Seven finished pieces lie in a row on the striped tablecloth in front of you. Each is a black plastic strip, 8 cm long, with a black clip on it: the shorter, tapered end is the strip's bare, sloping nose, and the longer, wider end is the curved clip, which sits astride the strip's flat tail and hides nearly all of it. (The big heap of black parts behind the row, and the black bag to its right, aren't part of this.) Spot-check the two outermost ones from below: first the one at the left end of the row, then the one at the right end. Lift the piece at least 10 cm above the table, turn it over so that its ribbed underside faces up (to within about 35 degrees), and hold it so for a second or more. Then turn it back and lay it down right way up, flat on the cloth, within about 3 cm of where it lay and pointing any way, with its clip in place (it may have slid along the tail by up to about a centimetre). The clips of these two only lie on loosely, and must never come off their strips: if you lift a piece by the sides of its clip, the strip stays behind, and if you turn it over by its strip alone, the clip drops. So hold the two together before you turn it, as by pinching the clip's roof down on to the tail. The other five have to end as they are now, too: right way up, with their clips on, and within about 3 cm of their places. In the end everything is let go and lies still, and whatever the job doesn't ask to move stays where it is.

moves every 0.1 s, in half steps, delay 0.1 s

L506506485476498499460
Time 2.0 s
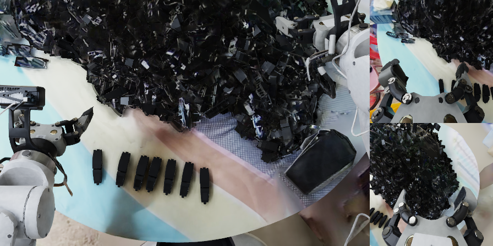C576 R553655345478559578596499528121e593667241 L434681305501561580600500499114e410665183

L511514471454496497460
L517502470442498498460
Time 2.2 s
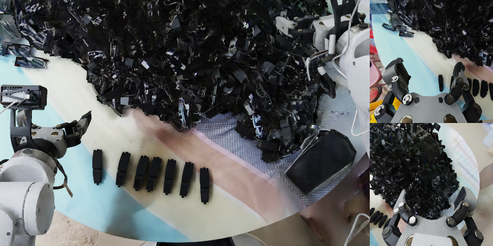C576 R553655345478559578596499528121e593667241 L435684300500576566600499501083e408664191

L518506464434498497460
L518504466434496497467e364314642
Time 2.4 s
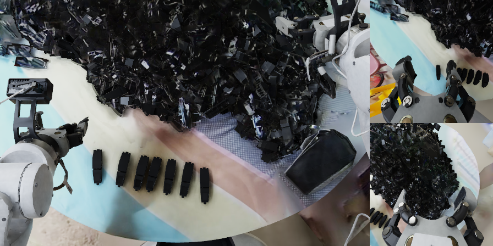C576 R553655345478559578596499528121e593667241 L440685296505589545600494502056e398652204

L492508463431496506481e398292636
L490510461427494508494e457308630
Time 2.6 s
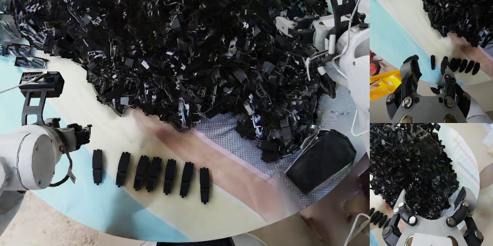C576 R553655345478559578596499528121e593667241 L442687291505597523600494503045e391636216

L492508459423492506500e500326625
L495516451419492505500e533348620
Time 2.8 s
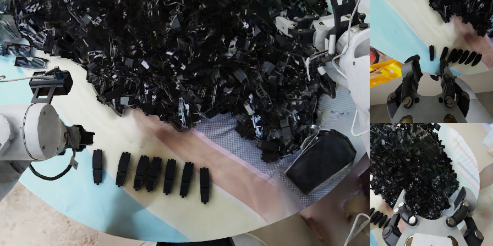C576 R553655345478559578596499528121e593667241 L444689285506600496600494505044e391622227

L498524449419490505500e563374618
L499562456471492511500e527442547
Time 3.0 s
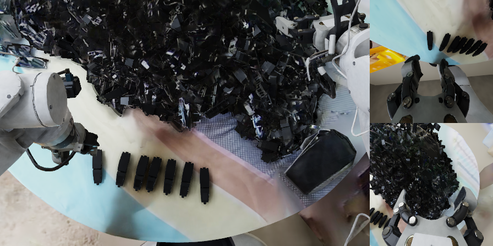C576 R553655345478559578596499528121e593667241 L445693280506597475600497509044e395613235

L496598465525494515500
L509594451536500506500
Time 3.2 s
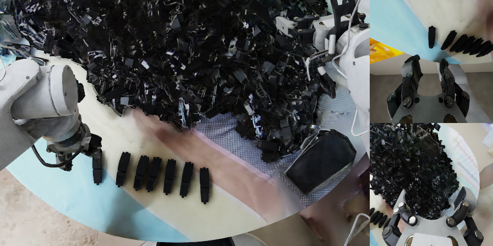C576 R553655345478559578596499528121e593667241 L445703278501599487599500511044e393614233

L513574459538502504500
L510536481522502500500
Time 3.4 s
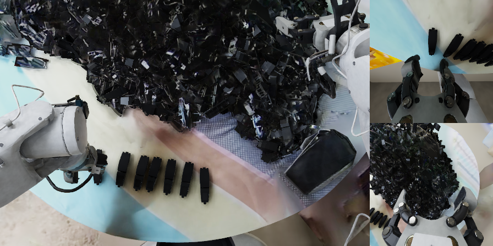C576 R553655345478559578596499528121e593667241 L446710275500600499599500511044e390618228

L508512485
hold
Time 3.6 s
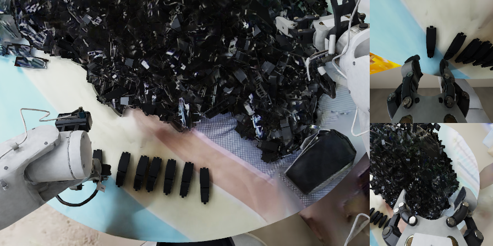C576 R553655345478559578596499528121e593667241 L446710274500600499600500510044e390619227

hold
hold
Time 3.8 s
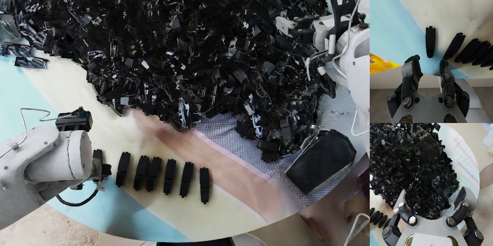C576 R553655345478559578596499528121e593667241 L446711274500600500599500510044e390619227

L500512502
L500526504
L502534502
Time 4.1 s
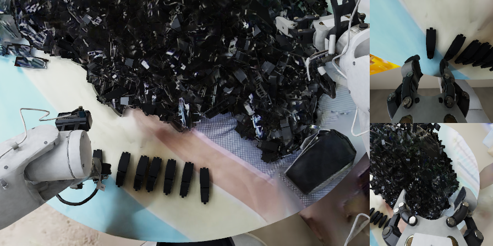C576 R553655345478559578596499528121e593667241 L446713275500600500599500510044e390620227

L502536502
L502528498
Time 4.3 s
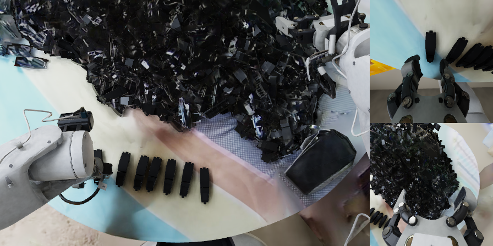C576 R553655345478559578596499528121e593667241 L446716275501600500599499510044e391622228

L500518496
L500510496
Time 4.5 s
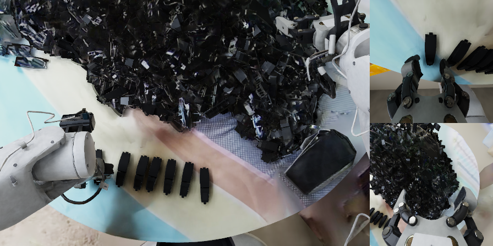C576 R553655345478559578596499528121e593667241 L446718275501600500599499510044e391622228

L500506496
L502504496500500500460
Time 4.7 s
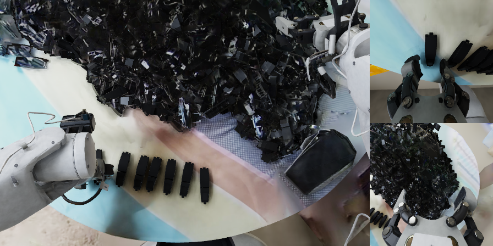C576 R553655345478559578596499528121e593667241 L446718275501600500599499511044e391623228

L502504496500500500460
L502502496500500500470
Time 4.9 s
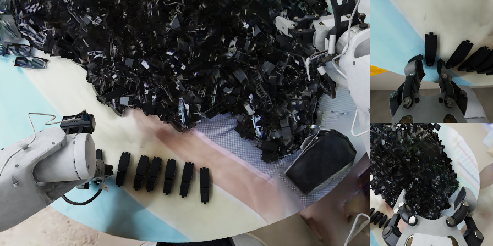C576 R553655345478559578596499528121e593667241 L446719274500600500599500511018e391623228

L502500496500500500483
L502500496500500500483
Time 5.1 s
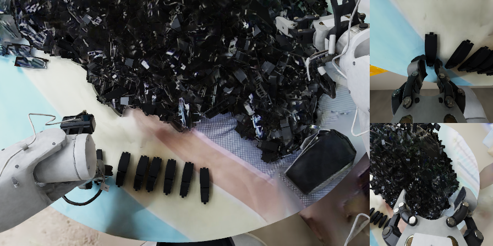C576 R553655345478559578596499528121e593667241 L446719274500600500599500511018e391623228

L500500498500500500483
hold
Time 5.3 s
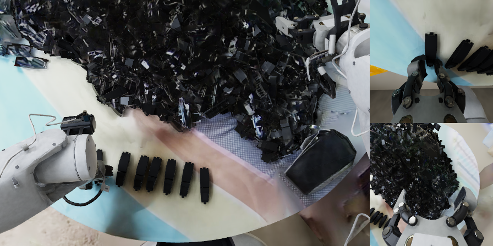C576 R553655345478559578596499528121e593667241 L446719274500600500599500511018e391623228

hold
R479514470488498517460 L500478498
R460526441478496534460 L500456498
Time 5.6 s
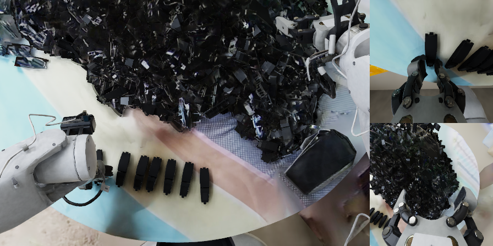C576 R550657341472561574595508529100e592668240 L446716274500600500599500511018e390621227

R445538417471494547460e505522456 L502420502
R438542407466492553460e512524445 L502396504
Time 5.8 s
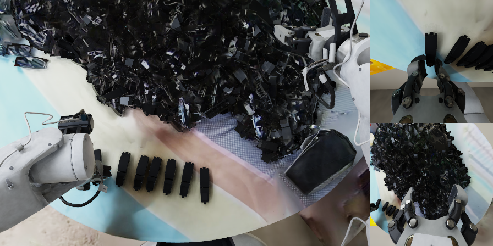C576 R545659335462562568593524529078e592670237 L446711273500600499599500511018e389619227

R440546403464492550467 L525386507502508498490
R439546401464494552481 L548388503503514494490
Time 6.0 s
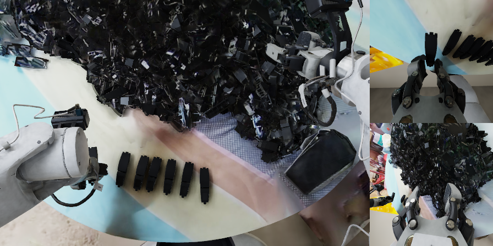C576 R537664322445562556583549527048e590674229 L449697273502600499600499508018e389612227

R437548398464494556494e484534412 L589420500501524490490
R437548398462492556500e490526404 L613450498499530488490
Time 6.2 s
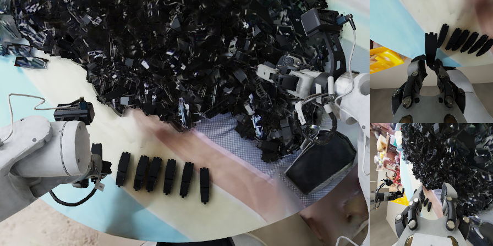C576 R529668312431555547569569522045e589677220 L459689273505600499600495499018e392610232

R441552399462492552500 L626472490498534486490
R439548401462494554500 L625480494498534486490
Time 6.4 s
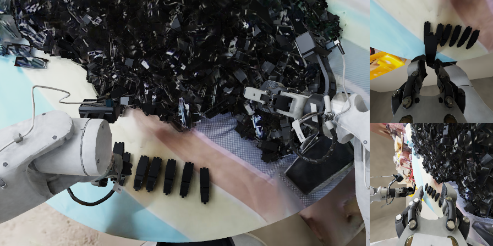C576 R523673302420546538554583514045e584680210 L471687272510599497599489487018e397611238

R438546403462494552500e469510396 L624484492498534486490
R442546407464494550500e483500401 L620484489498532486490
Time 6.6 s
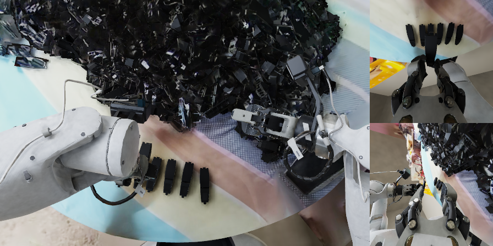C576 R516676293411533531536593504045e582680200 L484685271515599494596484475018e403612244

R454544422470494539500 L597488493497524490490
R463536437474496531500 L577490494497520492490
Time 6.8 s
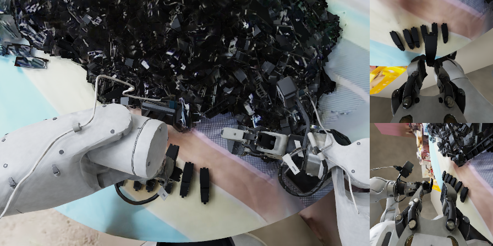C576 R513679286407526527526596497045e580680195 L491684271517598493593481469018e407613247

R479518468486498517500e499494470 L541496496498510496490
R493510487495500506500e513496489 L512498497e509490507
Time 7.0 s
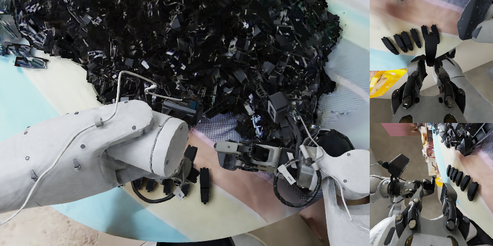C576 R510681283405520525519598492045e579680191 L497684270519598491591479465018e411613249

R500504498 Le502488502
hold
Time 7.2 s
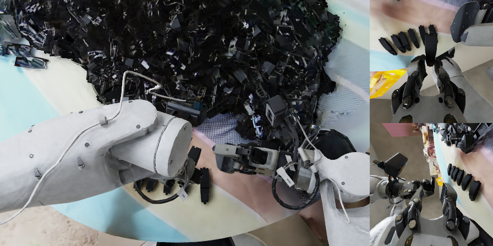C576 R510681283405520525519598492045e580680190 L496683270519598491592479466018e411612249

hold
hold
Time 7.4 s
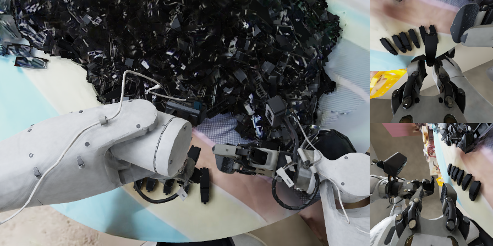C576 R510681282405520525519598492045e580680190 L496683270519598491592479466018e411612249

hold
R482504502498500500500
R465506506496500500500
R449506510
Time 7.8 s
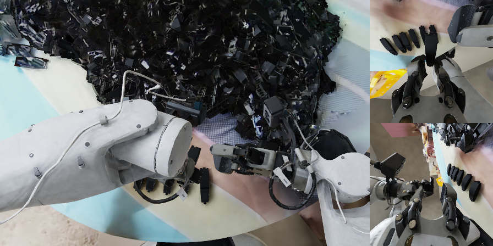C576 R506683283405521525519598490045e578680191 L496683270519598491592479465018e411612250

R444506516e487506523
R456504511e494504519
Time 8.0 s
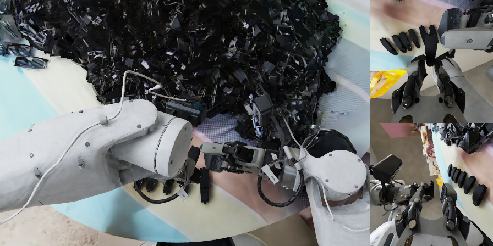C576 R500683285405521525519598490045e577681193 L496683270519598491592479465018e411612250

R473502505
R487502505498500500460
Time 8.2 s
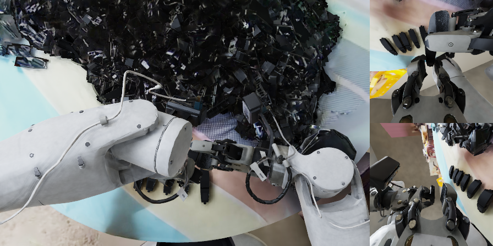C576 R498684285405521524519598490039e576681194 L496683270519598491592479465018e411612250

R494498503500500502460
R498498504500500500468
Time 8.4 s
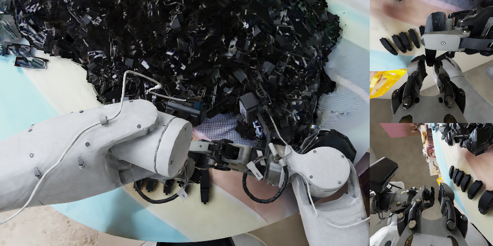C576 R498684285405521524519598489012e576681194 L496683270519598491591479465018e411612250

R498498502500500500488
R500496502500500500490
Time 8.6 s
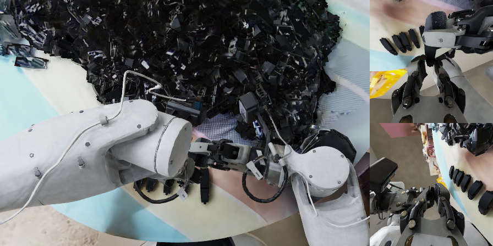C576 R498684285405521524519598489012e576681194 L496684270519598491592479465018e411612250

R500496502502500500490
R500496502502500500490
hold
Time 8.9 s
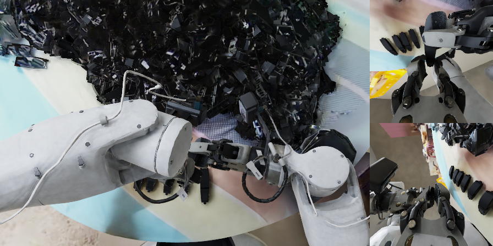C576 R498684285405521524519598489012e576681194 L496683270519598491592479465018e411612250

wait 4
L500500500500500500529
L500500500500500500529
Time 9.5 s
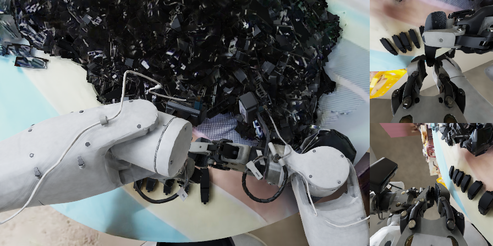C576 R498684285405521524519598490011e576681194 L496683271519598491591479465023e411612250

L498498496500500500524
L495494493500500500506
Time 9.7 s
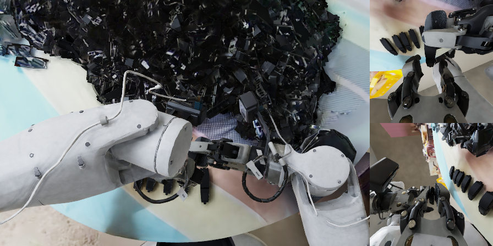C576 R498684285405521524519598490011e576681195 L496683270519598491591479465046e411612249

R500502500525496495490 L486484482e483474490
R500502500550490487490 L477472471e473466485
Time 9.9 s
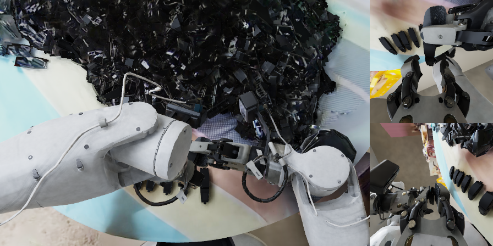C576 R498683286405520525520598498011e577681195 L496682268519598490591478465046e410610249

R500506496573482478490 L475472473
R498504496591478474490 L479476475
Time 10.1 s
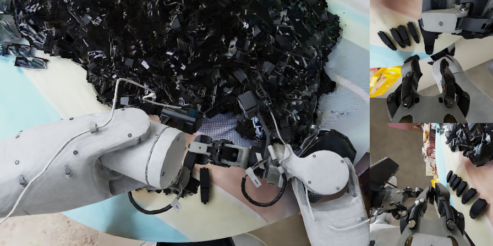C576 R498683286405520525528590534011e581680196 L493679264519598491591479465046e406607247

R500504498602478471490 L487484487
R500504496604476471490 L494492497
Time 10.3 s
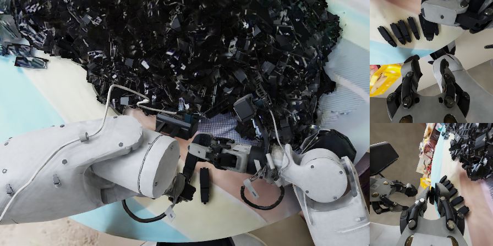C576 R498683286405520525532566568011e586680197 L492678263519598491591479465046e405606246

R499502494604476471490
R498504498606476472490 Le500480500
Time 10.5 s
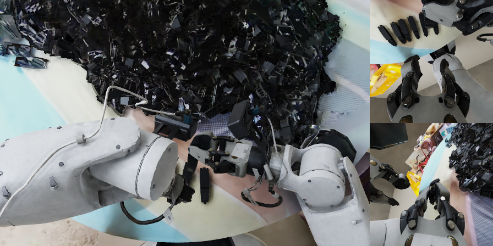C576 R498683286405520525532540586011e587679197 L492678263519598491591479465046e405606246

R498502496604476471490 Le502476500
R500504496602478471490e547486515 L497500506
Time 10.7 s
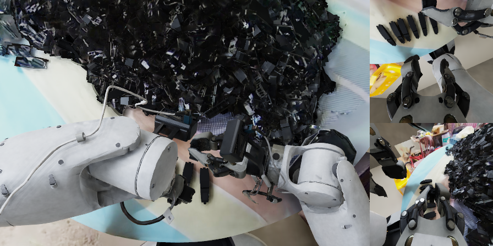C576 R498684286405521525526501597011e588679198 L492677263519598491591479465046e405604246

R500502496610476472490e598468539
R499506490621468465490e622452560
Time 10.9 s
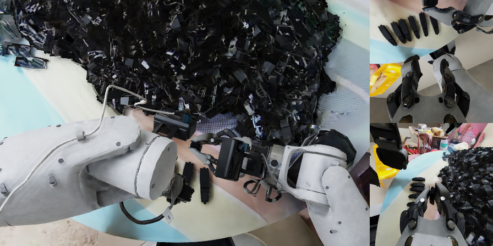C576 R498683287406520528521470593011e594677200 L492677263519598491591479465046e405603246

R498504484627464464491e611446567
R498506480623464463491e592446561
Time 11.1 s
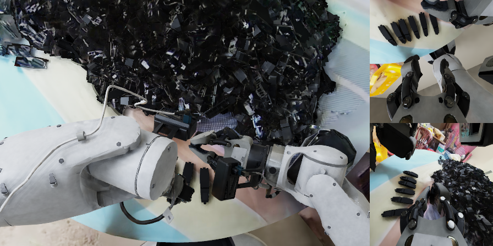C576 R498682287406519527504425566011e606672207 L492677263519598491591479465046e405603246

R500510482596472468491e561458545 Le502480500
R501510490563482479491 Le502476500
